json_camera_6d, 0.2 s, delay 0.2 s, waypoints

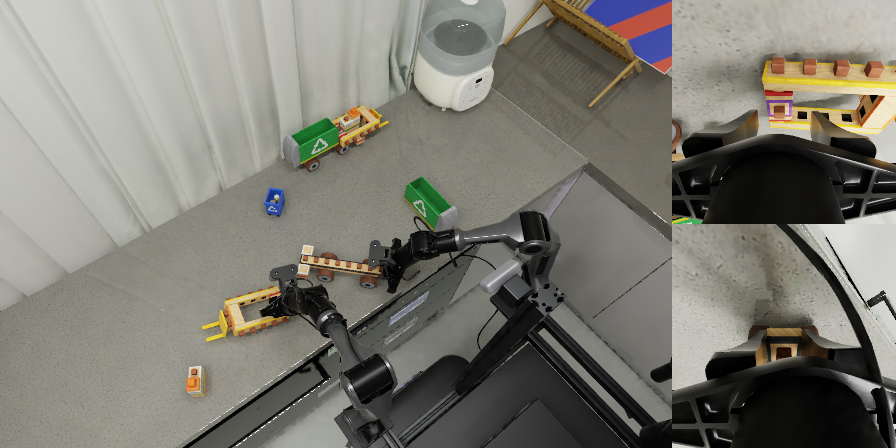R 139 136 1378, -38 44 82, -15 84 -52, 31. L -148 220 1304, -38 16 91, -88 23 -41, 52. Camera 1302, 0 -52 -85
{"right": {"position": [0.139, 0.136, 1.378], "rotation": [0.914, 0.319, 0.249, -0.152, 0.841, -0.520], "gripper": 0.031}, "left": {"position": [-0.148, 0.220, 1.304], "rotation": [0.277, 0.960, -0.049, -0.882, 0.234, -0.410], "gripper": 0.052}}

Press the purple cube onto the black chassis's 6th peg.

{"right": {"position": [0.139, 0.137, 1.378], "rotation": [0.913, 0.329, 0.243, -0.166, 0.842, -0.514], "gripper": 0.000}, "left": {"position": [-0.159, 0.216, 1.332], "rotation": [0.280, 0.960, -0.026, -0.880, 0.246, -0.407], "gripper": 0.052}}
